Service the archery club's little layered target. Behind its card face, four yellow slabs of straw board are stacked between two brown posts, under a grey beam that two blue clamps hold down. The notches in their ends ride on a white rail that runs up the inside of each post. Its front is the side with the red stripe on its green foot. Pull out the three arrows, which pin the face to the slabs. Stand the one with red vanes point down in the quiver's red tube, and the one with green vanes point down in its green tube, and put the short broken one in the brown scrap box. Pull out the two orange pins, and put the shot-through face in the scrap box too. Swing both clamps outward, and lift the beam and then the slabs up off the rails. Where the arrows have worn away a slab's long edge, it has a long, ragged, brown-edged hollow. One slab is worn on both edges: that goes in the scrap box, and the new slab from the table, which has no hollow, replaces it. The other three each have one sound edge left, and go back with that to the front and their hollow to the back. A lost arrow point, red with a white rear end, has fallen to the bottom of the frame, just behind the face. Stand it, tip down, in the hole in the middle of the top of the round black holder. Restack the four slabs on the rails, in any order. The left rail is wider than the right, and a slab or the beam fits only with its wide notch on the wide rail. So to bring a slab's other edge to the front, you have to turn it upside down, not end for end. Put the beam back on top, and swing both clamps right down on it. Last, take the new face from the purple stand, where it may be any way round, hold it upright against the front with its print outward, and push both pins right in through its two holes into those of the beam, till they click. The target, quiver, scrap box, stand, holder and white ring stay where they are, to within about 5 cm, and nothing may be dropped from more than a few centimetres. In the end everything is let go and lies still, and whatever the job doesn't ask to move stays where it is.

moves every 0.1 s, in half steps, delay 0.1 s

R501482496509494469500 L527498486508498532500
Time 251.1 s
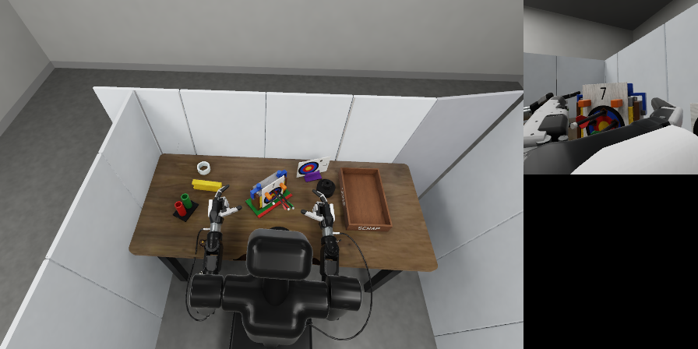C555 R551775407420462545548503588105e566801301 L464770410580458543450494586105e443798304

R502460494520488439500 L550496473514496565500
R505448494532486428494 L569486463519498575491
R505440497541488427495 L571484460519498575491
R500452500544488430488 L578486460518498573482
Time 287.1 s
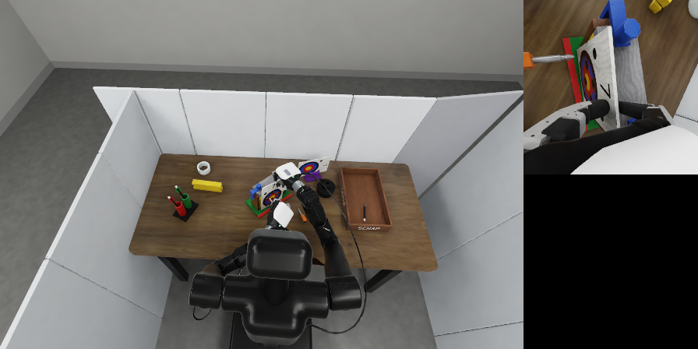C555 R513771428461590517457466584004e570778354 L514776397487563576580461546018e444790332

R532468464e512506492 L384498443498546524490
R543452447523496485500e534506484 L340506479503538525490
R550446438539494470500 L331514500503532525490
R565454435554488456500 L331526515501528524490
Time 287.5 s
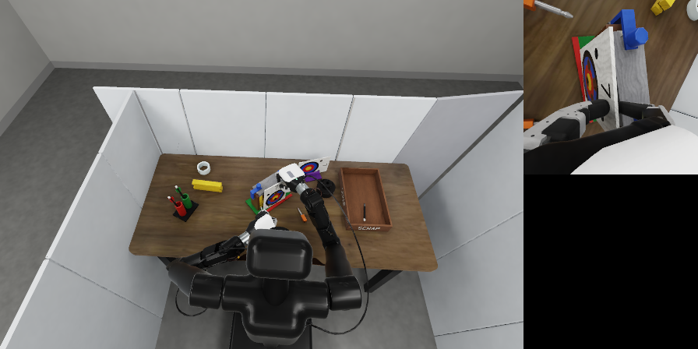C555 R519762420467590528453459578004e577779351 L493777385507565576596474514018e408773328

R579462437561484449500 L333536525500526526490
R601474448562480445500 L337552536499526527490
R615484456558476444500e673454413 L347562541499530527490
R632500470553474440500e685424395 L373584549496534527490
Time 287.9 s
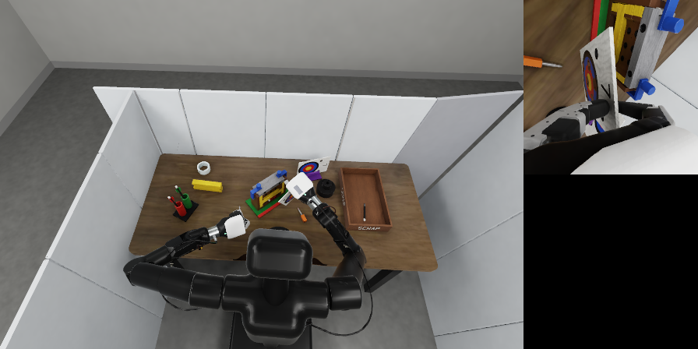C555 R533755410488580559430451552004e595776343 L468784389514566574599486494017e387752322

R643510479550472438500 L399596555496538527490
R650526490540468435500 L447582540496524517490
R658536499533468434500e613378404 L484560526498508506490e520512536
R661538511526466433500e588368435 L507548503e516518521
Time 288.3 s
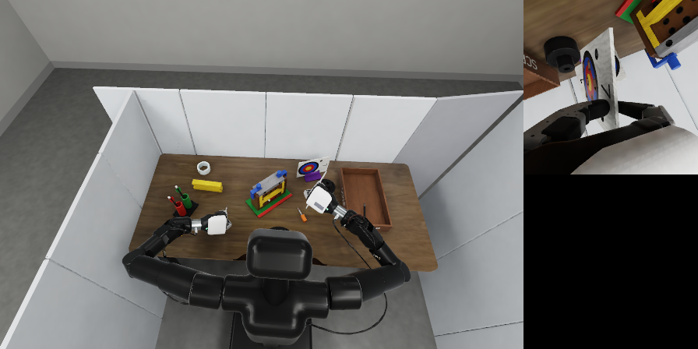C555 R556754407497554584405472515004e624761324 L451800397518570569597500475017e387747327

R660540515520466431500 L507550495
R655544527511468429500 L504532495497500500521
R645538534507466431500 L505512497498500499521
R631536544498468429500e500414564 L504502498500500500514
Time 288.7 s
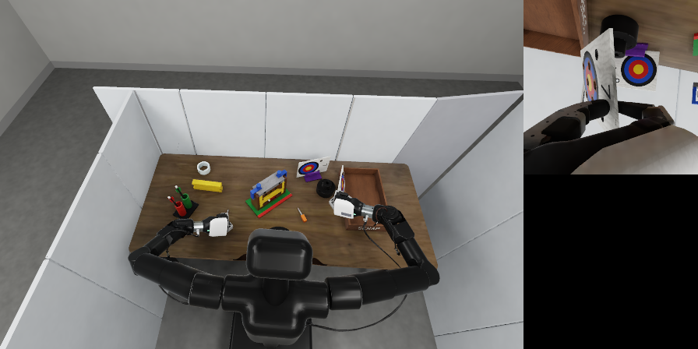C555 R585765409496544590403521485004e634741319 L452807397519570569596500473021e389750330

R619536550494470428500e491388585 L504502498500500500505
R601538556485474426500 L504500495
R594548558476478419500 L504500495
R583560559465484413500
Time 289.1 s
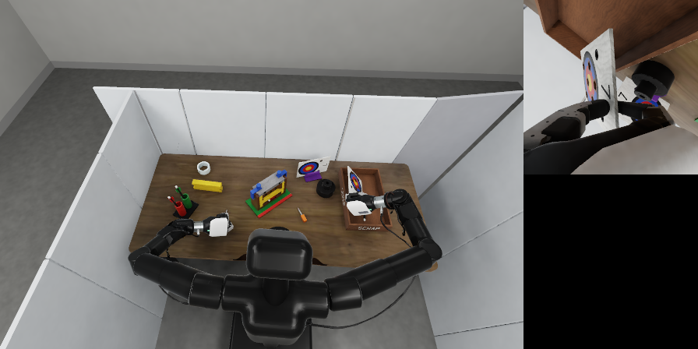C555 R603775415498551586424555466004e632725333 L452807397519570569596500473027e389750329

R574570565456486405500
R557564554466490421500
R550554546476492437500
R528536533491496467500e432484569
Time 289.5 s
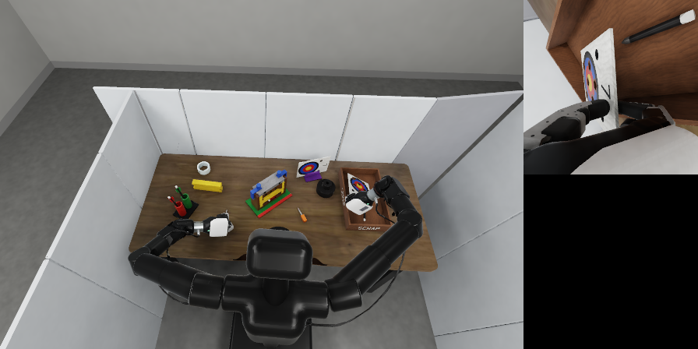C555 R612790421515565574452570448004e620715352 L452807397519570569596500473027e389750329

R507534513499500489500e466502532
R516522503500500490540
R511510499500500497540
R510504498500502500522
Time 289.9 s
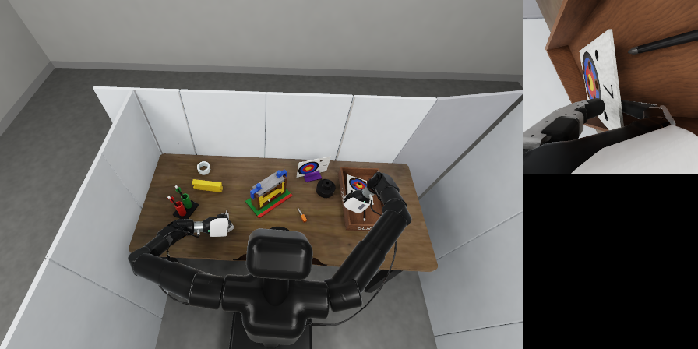C555 R613794425520565573459573446024e612714360 L452807397519570569596500473027e389750329

R507502501501502498506
R506502499
R504500498
R507500501
R504500501
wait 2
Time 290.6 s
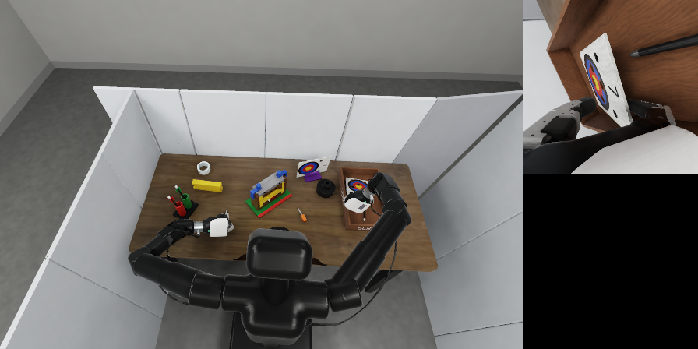C555 R614794425520565573459574446034e613714360 L452807397519570569596500473027e389750329

hold
hold
R488490467 L497466487
R476478432 L493430474498498499500
